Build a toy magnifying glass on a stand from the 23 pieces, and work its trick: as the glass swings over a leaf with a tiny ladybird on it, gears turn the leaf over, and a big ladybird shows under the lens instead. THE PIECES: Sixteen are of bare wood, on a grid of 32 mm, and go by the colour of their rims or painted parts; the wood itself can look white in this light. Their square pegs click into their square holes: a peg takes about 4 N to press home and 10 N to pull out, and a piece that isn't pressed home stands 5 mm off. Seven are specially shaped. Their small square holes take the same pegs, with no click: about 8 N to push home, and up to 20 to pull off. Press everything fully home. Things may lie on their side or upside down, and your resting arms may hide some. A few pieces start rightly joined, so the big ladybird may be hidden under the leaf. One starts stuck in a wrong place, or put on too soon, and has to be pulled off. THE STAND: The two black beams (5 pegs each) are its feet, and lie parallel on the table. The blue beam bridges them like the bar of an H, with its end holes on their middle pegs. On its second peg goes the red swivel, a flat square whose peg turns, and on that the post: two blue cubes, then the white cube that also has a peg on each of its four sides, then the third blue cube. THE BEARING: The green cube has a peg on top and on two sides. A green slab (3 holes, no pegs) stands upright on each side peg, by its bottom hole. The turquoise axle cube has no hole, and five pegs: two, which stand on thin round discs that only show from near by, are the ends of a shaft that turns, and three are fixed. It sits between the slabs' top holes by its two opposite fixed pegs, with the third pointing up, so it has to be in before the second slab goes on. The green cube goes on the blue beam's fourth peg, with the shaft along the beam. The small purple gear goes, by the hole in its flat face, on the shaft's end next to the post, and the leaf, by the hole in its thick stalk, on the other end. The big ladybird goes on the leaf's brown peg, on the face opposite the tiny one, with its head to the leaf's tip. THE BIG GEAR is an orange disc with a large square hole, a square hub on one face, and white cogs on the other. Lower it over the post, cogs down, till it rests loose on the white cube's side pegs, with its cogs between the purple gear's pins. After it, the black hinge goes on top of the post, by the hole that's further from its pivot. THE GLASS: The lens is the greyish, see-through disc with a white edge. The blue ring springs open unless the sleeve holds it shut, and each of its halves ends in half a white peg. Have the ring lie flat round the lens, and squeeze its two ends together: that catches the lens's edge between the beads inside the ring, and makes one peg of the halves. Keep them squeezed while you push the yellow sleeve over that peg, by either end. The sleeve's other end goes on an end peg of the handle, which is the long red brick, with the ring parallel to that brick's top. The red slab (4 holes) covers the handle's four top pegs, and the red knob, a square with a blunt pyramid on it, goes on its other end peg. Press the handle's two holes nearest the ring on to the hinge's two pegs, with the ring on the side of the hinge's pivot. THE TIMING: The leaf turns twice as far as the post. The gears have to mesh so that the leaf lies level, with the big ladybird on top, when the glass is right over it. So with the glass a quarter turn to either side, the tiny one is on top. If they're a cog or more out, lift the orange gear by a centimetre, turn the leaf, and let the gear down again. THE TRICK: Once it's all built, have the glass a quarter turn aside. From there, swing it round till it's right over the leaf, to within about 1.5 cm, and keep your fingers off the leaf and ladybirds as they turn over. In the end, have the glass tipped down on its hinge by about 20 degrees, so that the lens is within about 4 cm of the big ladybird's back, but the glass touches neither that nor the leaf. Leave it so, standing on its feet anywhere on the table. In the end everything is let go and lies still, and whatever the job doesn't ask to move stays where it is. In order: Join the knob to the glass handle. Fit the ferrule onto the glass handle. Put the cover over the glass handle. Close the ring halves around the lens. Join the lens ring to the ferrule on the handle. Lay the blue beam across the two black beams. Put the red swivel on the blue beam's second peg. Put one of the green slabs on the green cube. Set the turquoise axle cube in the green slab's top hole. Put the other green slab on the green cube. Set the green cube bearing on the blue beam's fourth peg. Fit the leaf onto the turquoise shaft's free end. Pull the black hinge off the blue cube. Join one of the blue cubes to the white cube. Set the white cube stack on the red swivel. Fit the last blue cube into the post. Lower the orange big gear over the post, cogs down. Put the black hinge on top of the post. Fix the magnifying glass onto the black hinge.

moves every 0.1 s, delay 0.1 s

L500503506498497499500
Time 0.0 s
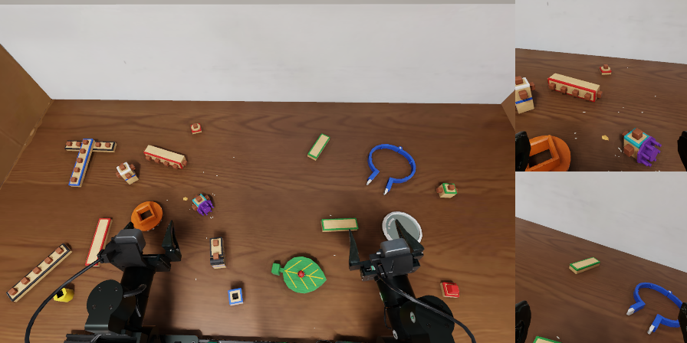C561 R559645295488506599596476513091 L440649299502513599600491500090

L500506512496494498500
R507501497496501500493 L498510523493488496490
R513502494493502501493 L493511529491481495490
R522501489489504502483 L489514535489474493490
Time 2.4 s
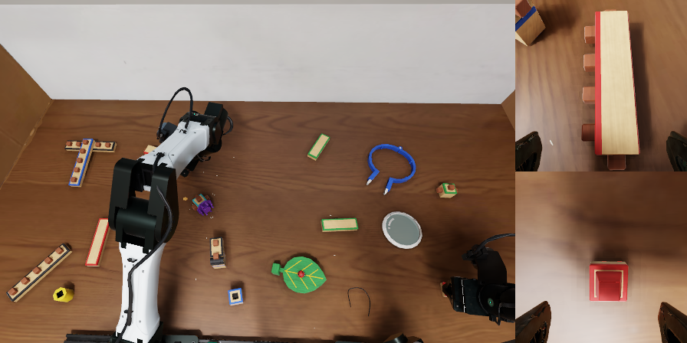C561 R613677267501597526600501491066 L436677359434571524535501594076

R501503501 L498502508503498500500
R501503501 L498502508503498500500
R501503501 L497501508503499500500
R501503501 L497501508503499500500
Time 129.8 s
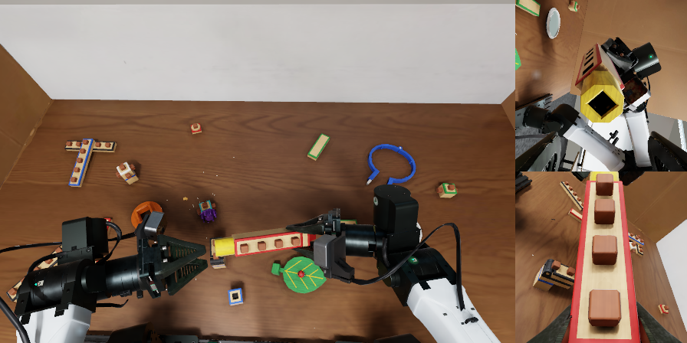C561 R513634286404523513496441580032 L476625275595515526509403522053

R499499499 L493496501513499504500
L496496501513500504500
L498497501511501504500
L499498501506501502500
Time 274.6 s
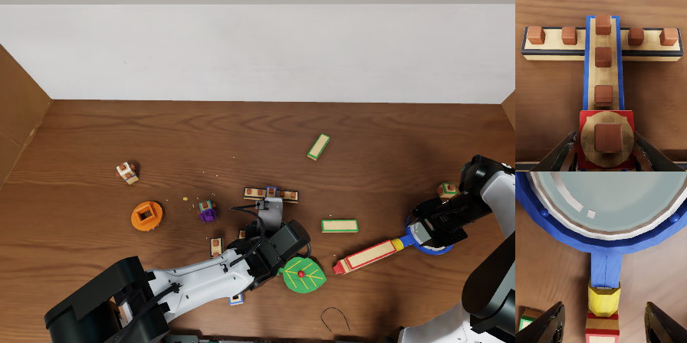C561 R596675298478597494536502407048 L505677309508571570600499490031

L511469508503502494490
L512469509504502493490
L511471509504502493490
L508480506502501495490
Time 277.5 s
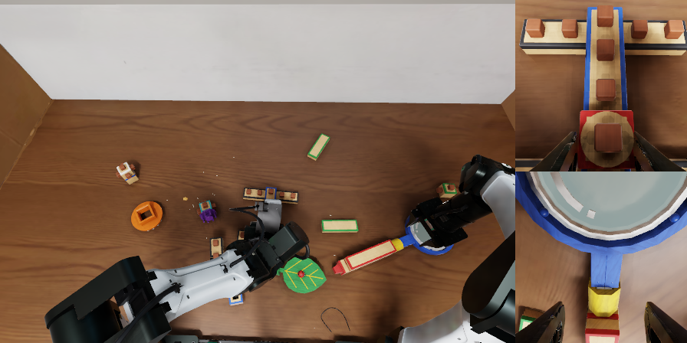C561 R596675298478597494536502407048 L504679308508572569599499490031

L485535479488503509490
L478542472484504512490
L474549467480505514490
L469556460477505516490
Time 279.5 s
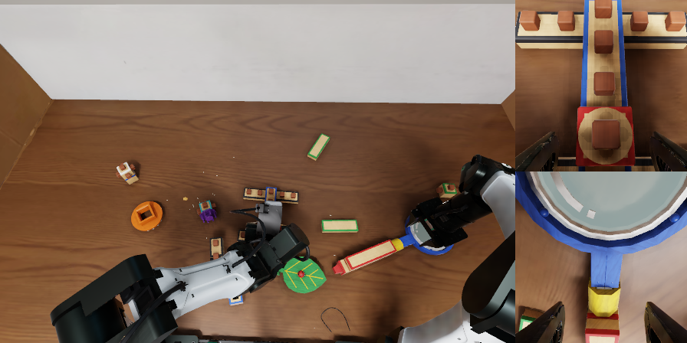C561 R596675298478597494536502407048 L505681308508572569599499489055

hold
L500498501
hold
L500498501
L499498501
L500498501
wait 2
L500498501
L500498501
L500498501
L500498501
hold
L500498501
R500501500499500501500 L500491494
R500502499 L500485487500501499500
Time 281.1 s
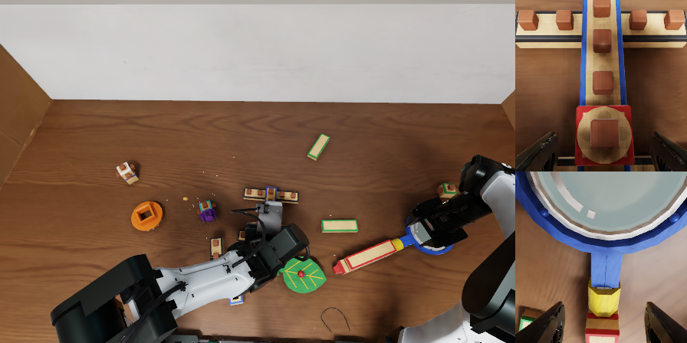C561 R596675298478597494536502407048 L505681307508572569599499489056

R500502500 L500472481
R500502500 L502461476503500496500
R500502500 L509453484503504495500
R500502500 L517448494502508495500
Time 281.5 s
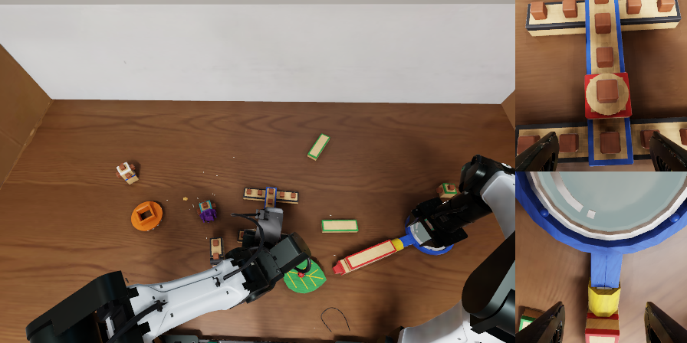C561 R596675298478597494536502407048 L503676300508574566599503485056

R500502500 L526445506501515496508
R500502500 L535444511500523496508
R501490505501501497500 L537455511498529499500
R502478510503501493500 L535465510497532502500
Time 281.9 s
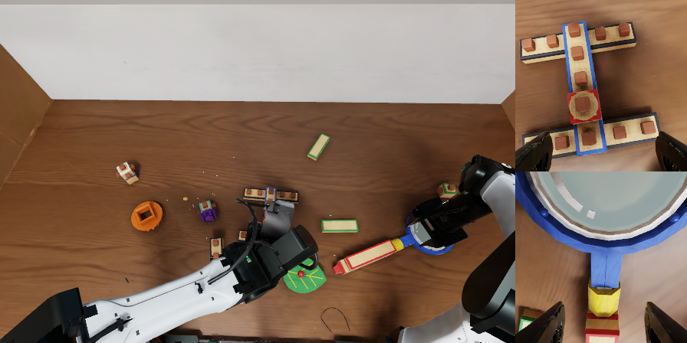C561 R596675298478597493536502407048 L509662300517575564596503471063

R510464520506504486511 L536472507496534502500
R517453528507507480511 L538477506496535502500
R525451533508510474511 L538485506495535503500
R529456535507512471506 L538490505495535503500
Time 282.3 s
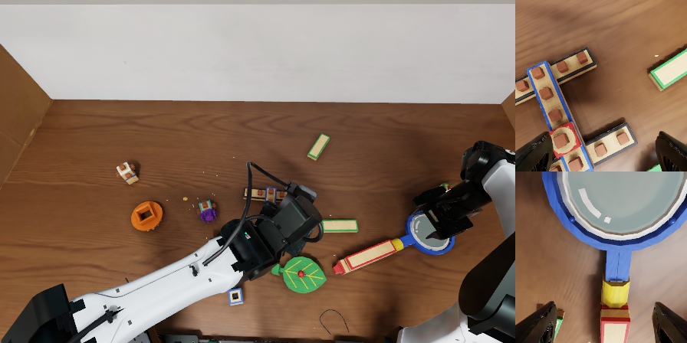C561 R598667304488599496534500406060 L518655304532578554583505444063

R531467534506514469500 L538495505496535502500
R533475534506515468500 L538498505496535501500
R533491532504516468500 L537504504496536500500
R535502533504516467500 L537509504496536500500
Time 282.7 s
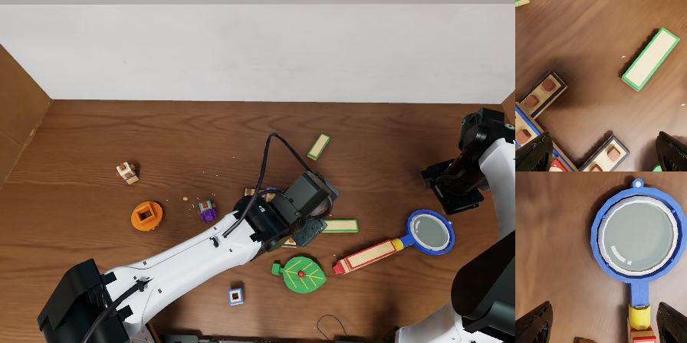C561 R606657316517598503524499403063 L528656306542583538560506421063

R534517529503516467500 L537515504496536500500
R534526526503516467500 L537518504496535500500
R532535522502516468500 L536523504496534499500
R530544517500515470500 L535526504497533498500
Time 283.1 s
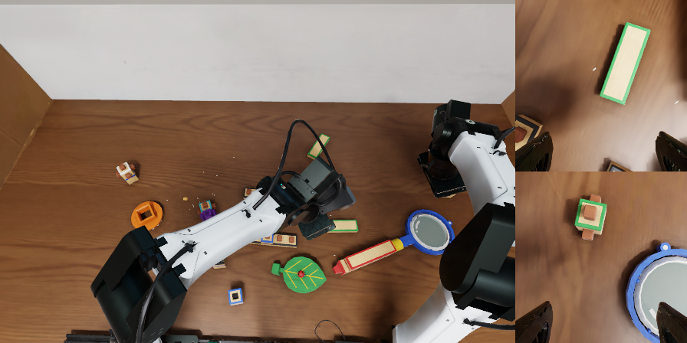C561 R615663329547588506511501401063 L538665308546587518531503405063

R527543508498512476500 L531526504498527496500
R524537501498510481500 L528524503498521496500
R524519498500507486500 L523515500499514495500
R524507498501505490500 L520507499499509495500
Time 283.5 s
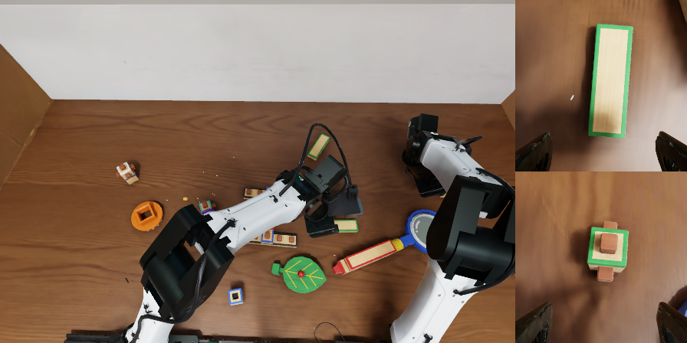C561 R622678335565576501501501400063 L545678309546589503507500400063

R516501495499504493500 L516498499500505494500
R513501493498503495500 L515493501500503494500
R508502494498502496500 L512492501499502495500
R506502495498502497500 L511493500499502495500
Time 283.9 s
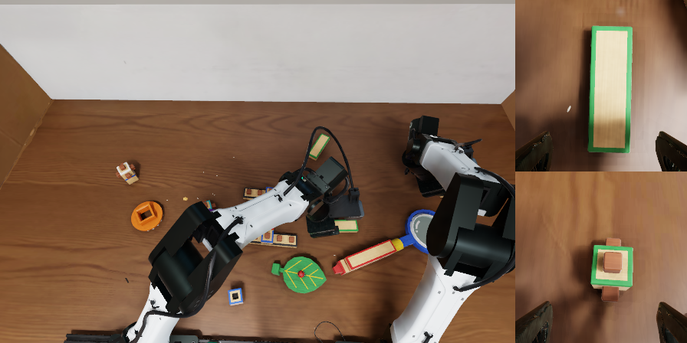C561 R626678336568573501499503400063 L546680309547588502503500400063

R506502495498502497500 L511493500499502495500
R506502495498501497500 L511493500499502495500
R506502495498501497500 L511493500499502495500
R506502495498502497500 L511493500499502495500
R506502495498502497500 L511493500499502495500
R506502495498501497500 L511493500499502495500
R506502495498501497500 L509494500499501496500
R506502495498501497500 L506496500
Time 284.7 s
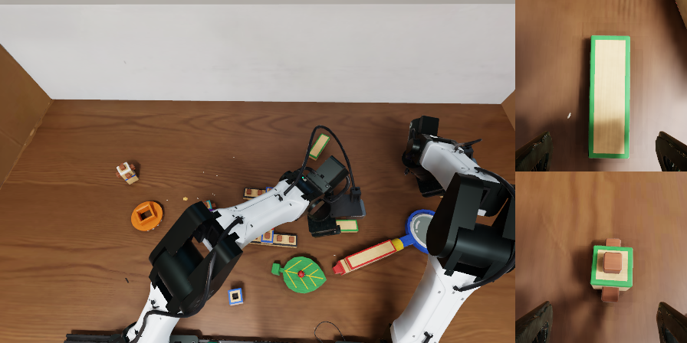C561 R626678336568573501499503400063 L548679309549587501502500400063

R506502495498501497500 L503499500
R506502495498501497500 L502499500
R506502495498501497500 L502499501
R506502494498501497500
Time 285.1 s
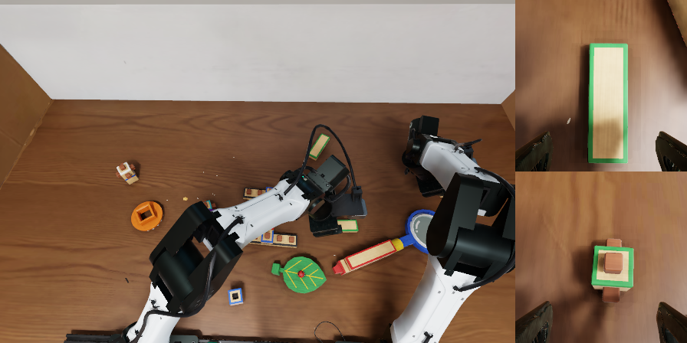C561 R626678336568573501499503400063 L549679309550586500502499400063

R505503494497501498500
R503503495497501499500
R501503496
R501502497
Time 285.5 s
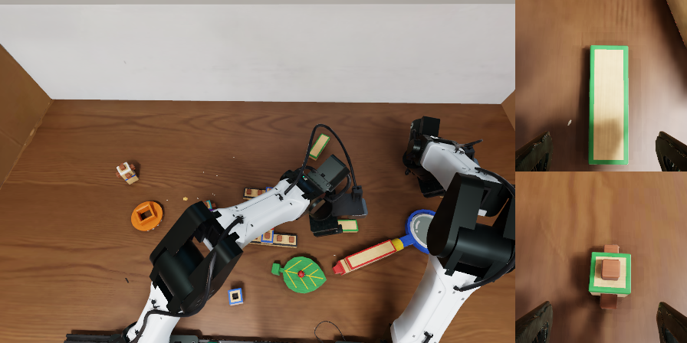C561 R627678335569572501498503400063 L549678309550586500502499400063

R501501497
R501501497
R501501497
R501501497
R501501497
R501501497
R501501498
hold
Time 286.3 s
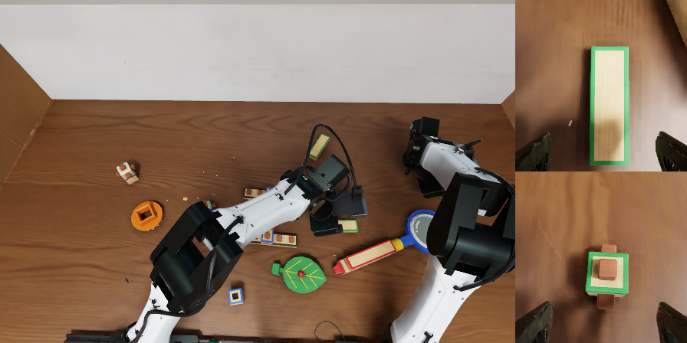C561 R627678335570572500498502400063 L549678309551586500502500400063

hold
hold
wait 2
R505502503501501499500
R510505505502503499500
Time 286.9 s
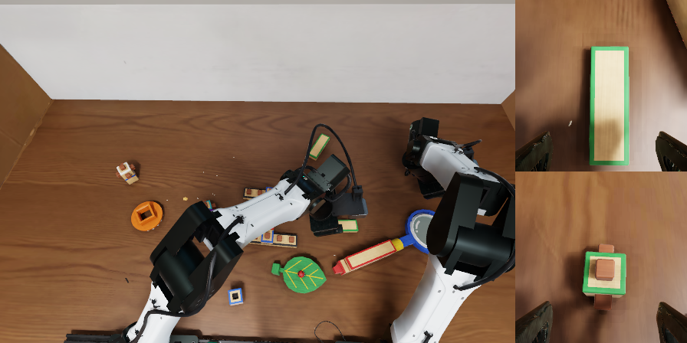C561 R627679334570572499498501400063 L549678309551586500502500400063

R514508506502503499495
R515506507503503499495
R511501508504502499500
R509499509504501499500
